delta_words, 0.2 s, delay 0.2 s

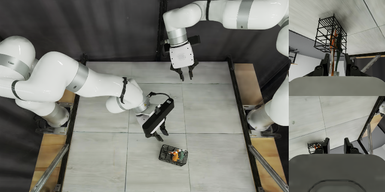R 201 752 460, 31 74 -60, 92 -38 0, 30. L 83 837 200, 53 65 -55, 66 9 74, 29. Camera 981, 0 90 43, 100 0 0

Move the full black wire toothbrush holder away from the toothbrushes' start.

R right 0 tipaway 0 open 1 L left 22 down 27 near 23 tipnear 1 ccw 12 tipright 7 open 1
